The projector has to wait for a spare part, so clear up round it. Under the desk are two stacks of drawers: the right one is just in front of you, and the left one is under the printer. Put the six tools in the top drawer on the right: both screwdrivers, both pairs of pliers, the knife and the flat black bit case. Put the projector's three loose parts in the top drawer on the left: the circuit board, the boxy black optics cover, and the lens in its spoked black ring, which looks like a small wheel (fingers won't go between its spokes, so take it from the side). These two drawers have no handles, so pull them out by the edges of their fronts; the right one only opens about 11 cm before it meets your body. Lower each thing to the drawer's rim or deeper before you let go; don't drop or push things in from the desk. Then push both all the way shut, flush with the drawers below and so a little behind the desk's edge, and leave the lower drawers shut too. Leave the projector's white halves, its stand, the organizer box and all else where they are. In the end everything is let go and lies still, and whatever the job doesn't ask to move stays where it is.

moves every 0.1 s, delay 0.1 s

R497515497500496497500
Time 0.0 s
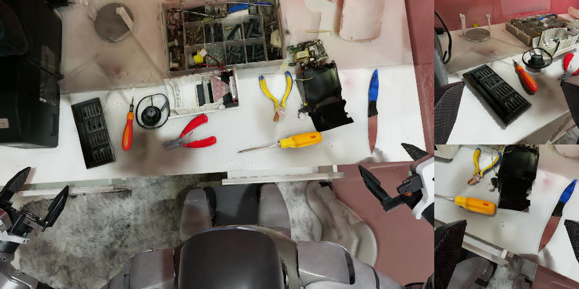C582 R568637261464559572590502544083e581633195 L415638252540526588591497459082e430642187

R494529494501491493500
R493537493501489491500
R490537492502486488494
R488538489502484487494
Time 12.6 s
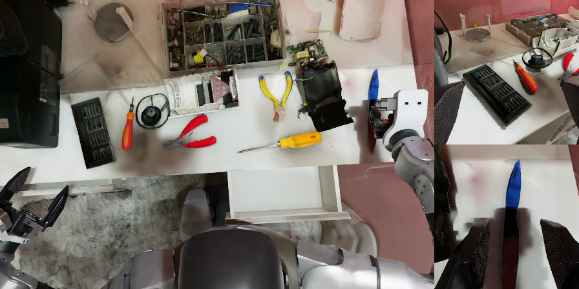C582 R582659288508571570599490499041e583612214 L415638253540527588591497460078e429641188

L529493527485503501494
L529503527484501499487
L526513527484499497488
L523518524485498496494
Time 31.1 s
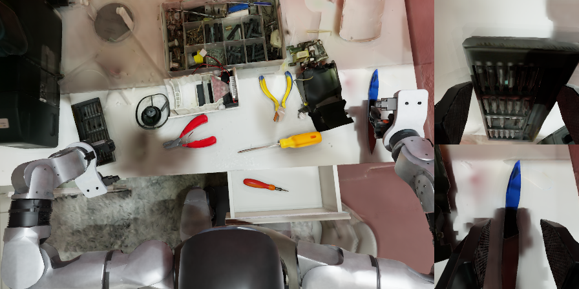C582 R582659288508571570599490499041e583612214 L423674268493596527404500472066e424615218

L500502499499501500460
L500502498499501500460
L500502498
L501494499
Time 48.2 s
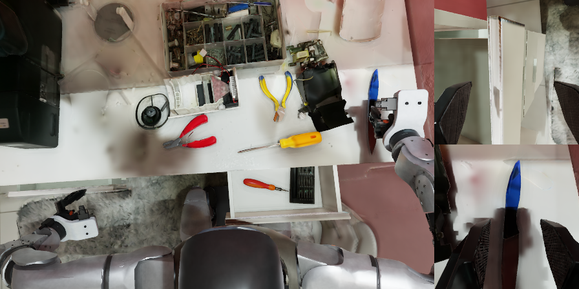C582 R582659288508571570599490499041e583612214 L408696235519587545504545411070e422622212

hold
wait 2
L497513506500499502500
L493525512500498504500
L491528514501497504500
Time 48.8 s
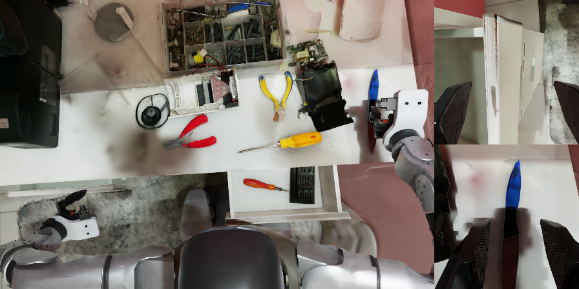C582 R582659288508571570599490499041e583612214 L408700236518588545504544411070e422624212

L490523512501498504500
L492517509501499503500
L495515507
L496513492496499503500
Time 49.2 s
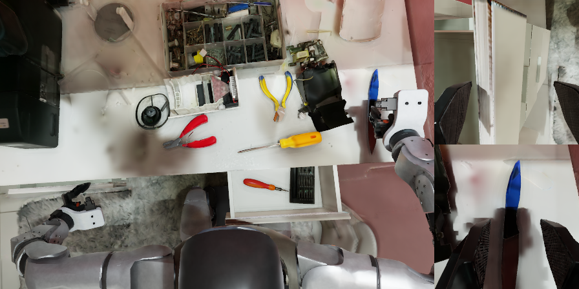C582 R582659288508571570599490499041e583612214 L406705242516585550506550414070e422631213

L497510476490500502500
L499509458485501502500
L500508445482501501500
L501509448483502501500
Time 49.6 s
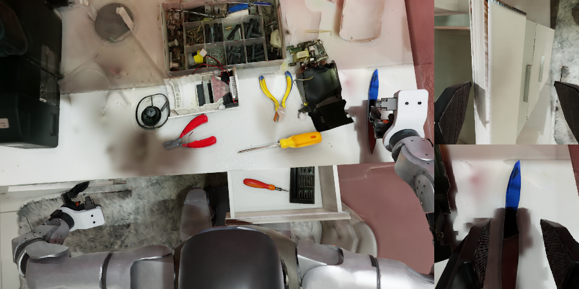C582 R582659288508571570599490499041e583612214 L406705237515587547508547412071e422630212

L503509447484502501500
L503510443484502501500
L503510445484503501500
L503510443483503500500
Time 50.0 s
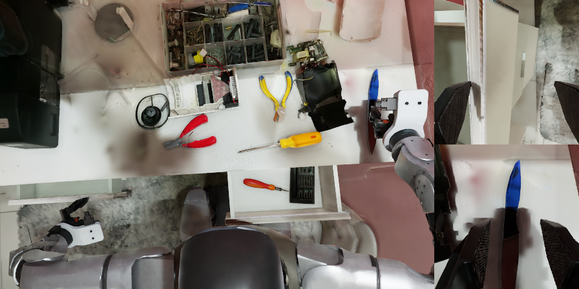C582 R582659288508571570599490499041e583612214 L406705226515589542509541409071e422628210

L503510438483503500500
L503510440483503501500
L503510437483504501500
L503510434483504501500
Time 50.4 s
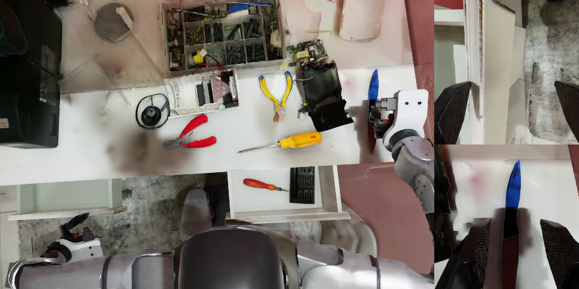C582 R582659288508571570599490499041e583612214 L407704216515591539510538408071e422628208

L503510438483504501500
L503510436481505501500
L503510434482505501500
L503510436482505501500
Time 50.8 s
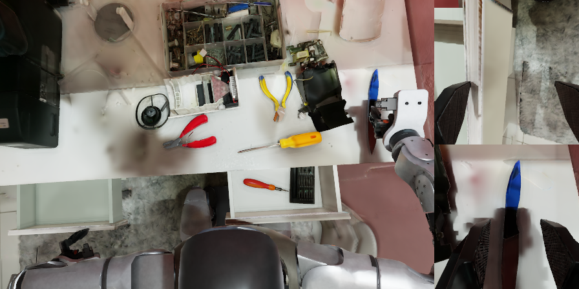C582 R582659288508571570599490499041e583612214 L407704206515592536512535407072e422629206

L503510439482506501500
L503511447483506501500
L500500500500500500500
L500500500500500500500
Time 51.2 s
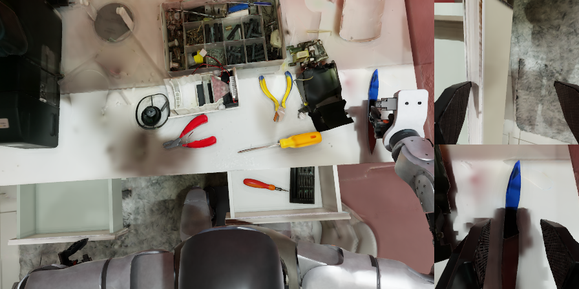C582 R582659288508571570599490499041e583612214 L405704200512594532508532405071e422630205

L508503507502498497500
L506503503502498497500
L505503499
L504502496
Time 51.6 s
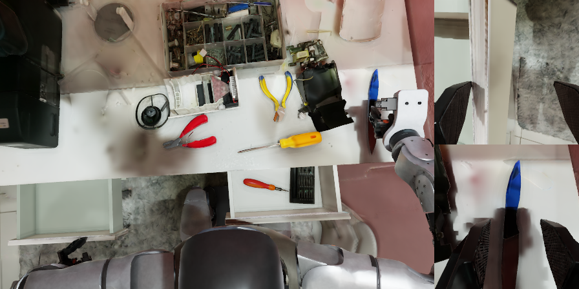C582 R582659288508571570599490499041e583612214 L406704203513593536510534407070e422630205

L504502495
L504502495
L503507497491500498500
L503511500485500497500
L504514499480500496500
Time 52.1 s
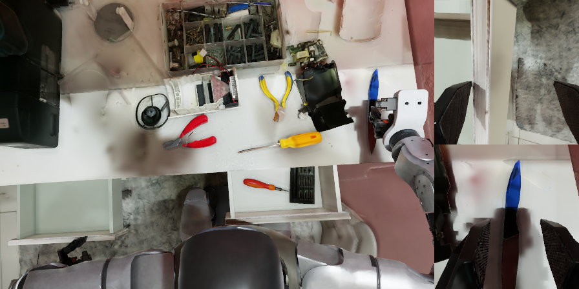C582 R582659288508571570599490499041e583612214 L406703204515594530512528405070e422629206

L504518495479501497500
L505519480481502499500
L505520468484502500500
L504520461487502500500
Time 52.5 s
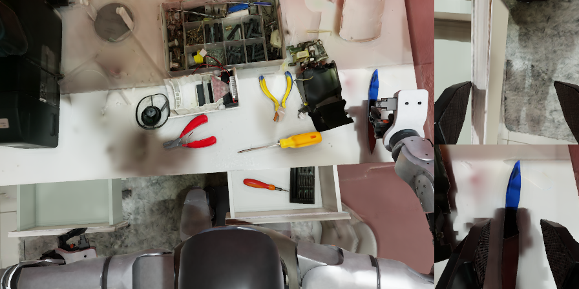C582 R582659288508571570599490499041e583612214 L406703208517596522513520403071e422627208

L505520454486503499500
L505520449484504499500
L505520446482504500500
L505521452484504500500
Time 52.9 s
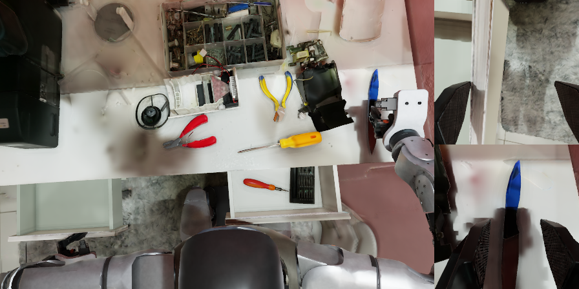C582 R582659288508571570599490499041e583612214 L407702203517597519515516403071e422627208

L504522457486504500500
L504522462488504500500
L504523465489504500500
L503523466489504500500
